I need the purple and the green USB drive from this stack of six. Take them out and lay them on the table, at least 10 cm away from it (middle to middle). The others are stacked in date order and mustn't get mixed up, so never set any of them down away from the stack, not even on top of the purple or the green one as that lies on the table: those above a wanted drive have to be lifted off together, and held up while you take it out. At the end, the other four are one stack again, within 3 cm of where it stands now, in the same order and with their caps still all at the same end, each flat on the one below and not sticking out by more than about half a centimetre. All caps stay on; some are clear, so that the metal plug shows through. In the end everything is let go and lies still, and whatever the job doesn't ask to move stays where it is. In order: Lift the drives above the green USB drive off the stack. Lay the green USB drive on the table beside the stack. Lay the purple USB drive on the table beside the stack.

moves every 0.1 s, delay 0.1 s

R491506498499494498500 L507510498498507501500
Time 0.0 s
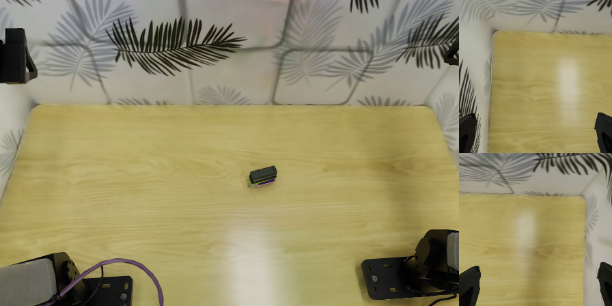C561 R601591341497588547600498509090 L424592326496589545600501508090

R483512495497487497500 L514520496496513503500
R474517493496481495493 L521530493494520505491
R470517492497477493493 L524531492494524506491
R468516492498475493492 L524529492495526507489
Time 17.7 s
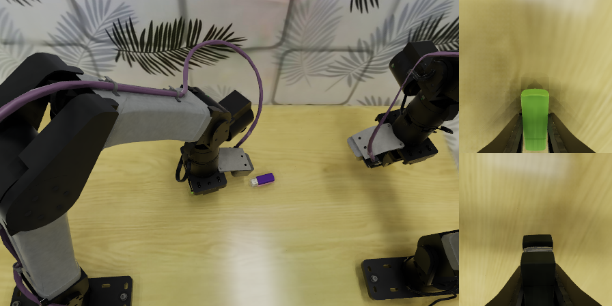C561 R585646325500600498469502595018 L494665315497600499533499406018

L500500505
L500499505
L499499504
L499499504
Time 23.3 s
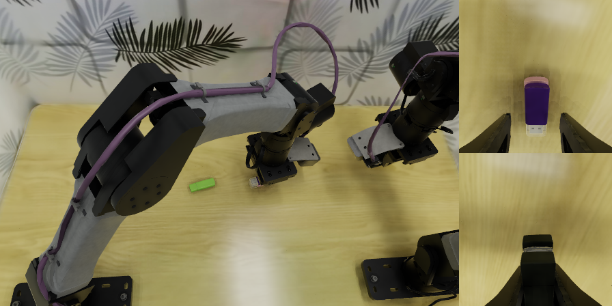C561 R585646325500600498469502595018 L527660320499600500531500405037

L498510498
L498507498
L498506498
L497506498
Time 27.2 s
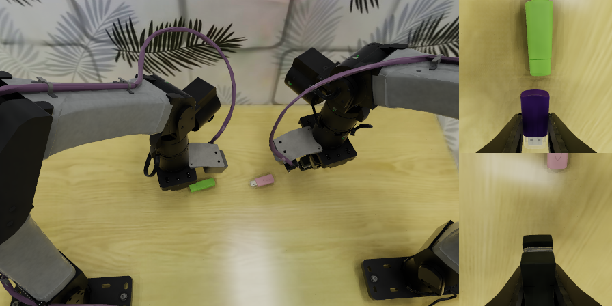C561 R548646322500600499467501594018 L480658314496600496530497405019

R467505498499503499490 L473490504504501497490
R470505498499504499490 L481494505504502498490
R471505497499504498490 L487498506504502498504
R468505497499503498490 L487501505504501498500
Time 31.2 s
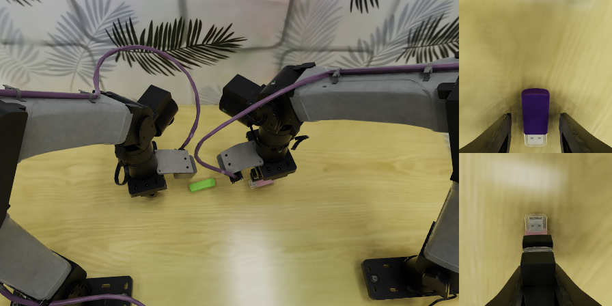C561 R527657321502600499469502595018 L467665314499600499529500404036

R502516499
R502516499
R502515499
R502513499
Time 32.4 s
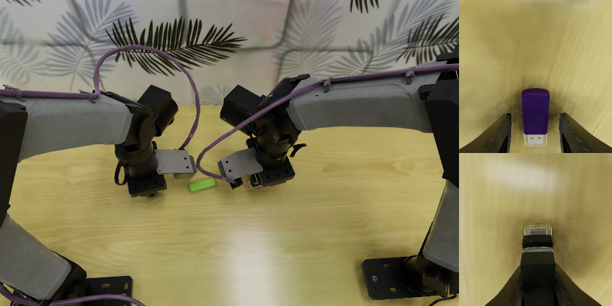C561 R527663320502600499469502595018 L467665314499600499529500404036

hold
hold
R501500500500499500518
R501500500500499500518
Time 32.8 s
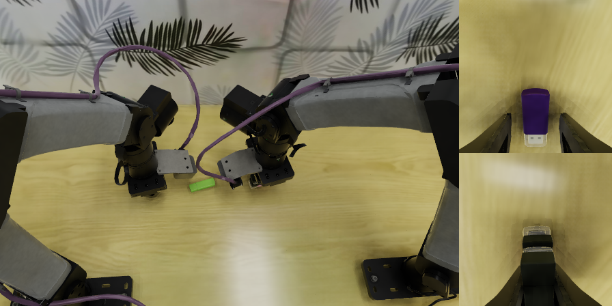C561 R527663320502600499469502595021 L467665314499600499529500404036

R500500500500499500514
hold
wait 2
R500487500 L500488500
R500475500 L500475500
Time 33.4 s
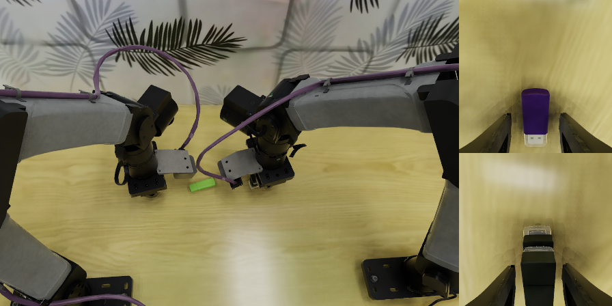C561 R527663320502600499469502595035 L467664314499600499529499404036

R500463500 L500464499
R498452502 L500458498
R505452502 L498463496
R513457501 L496470495
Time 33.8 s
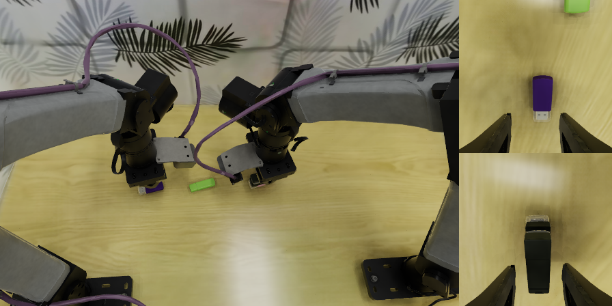C561 R527656320502600498469502595035 L468655316500600501529501404036

R528457499 L495464497
R537454501 L495453501
R530463502 L496461501
R519475499 L496476496
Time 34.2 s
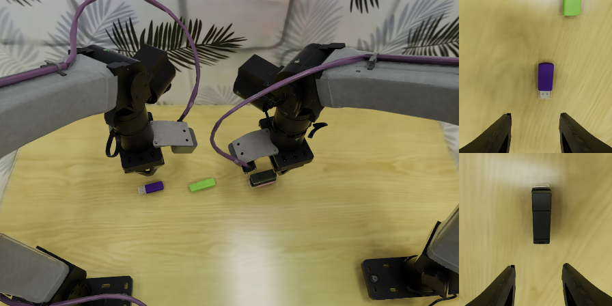C561 R533645321501600499469501595035 L468644319500600501530501405036

R509489497 L494493488497501501500
R505493498 L495498489497501501500
R503493499 L497498493
R502493499 L497498495
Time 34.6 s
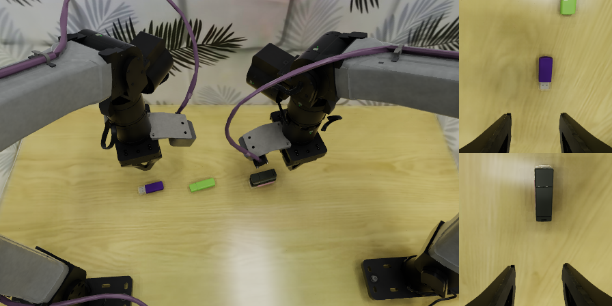C561 R536642321502600498469502595035 L467640318499600499530500405036

R501493499 L498498496
R500493501 L498500497
R498494502 L499501497
R498494502 L500502498
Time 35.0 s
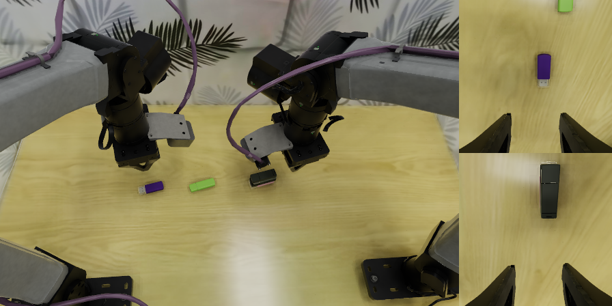C561 R537641321503600498468503595035 L467639317499600499529500404036

R498497501
hold
hold
hold
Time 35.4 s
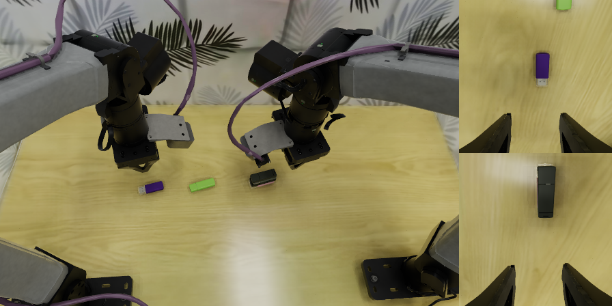C561 R537640321502600499468502595035 L467640317499600499529499404036

hold
hold
hold
hold
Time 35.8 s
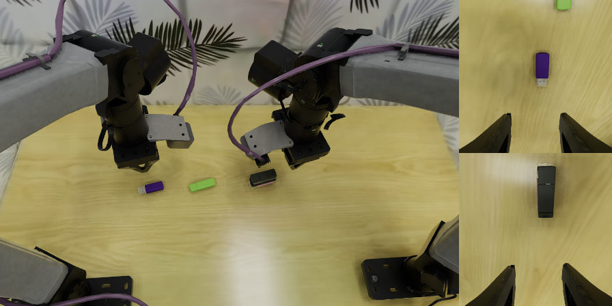C561 R537640321502600499468502595035 L467640317499600499529499404036

hold
hold
hold
hold
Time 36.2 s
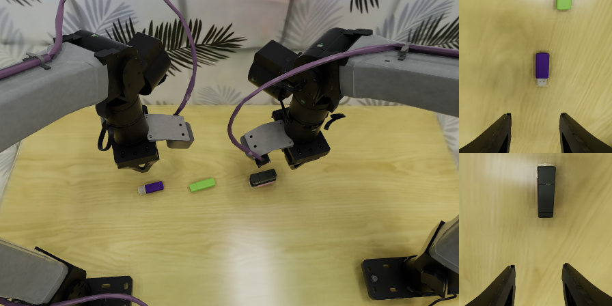C561 R537640321502600499468502595035 L467640317499600499529499404036

hold
hold
hold
hold
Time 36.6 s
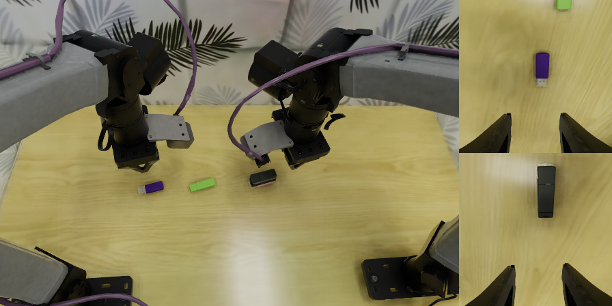C561 R537640321502600499468502595035 L467640317499600499529499404036

done
